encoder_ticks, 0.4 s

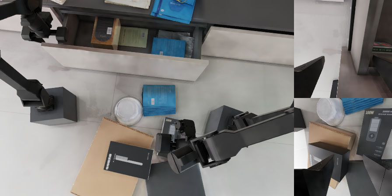R joints 43 79 49 -39 15 115, -102 -124 251, 6 43 -90, 3 -90 -43, 49. L joints 82 99 58 -48 0 2, 284 439 183, 0 1 -100, 7 -100 -1, 84. Camera -114 -33 970, 23 2 -97, 11 -99 1
2533,2950,2607,1604,2220,3351,49,2985,3179,2706,1500,2046,2073,84

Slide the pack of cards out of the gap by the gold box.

2533,2950,2607,1604,2220,3351,50,2983,3179,2707,1495,2046,2073,86
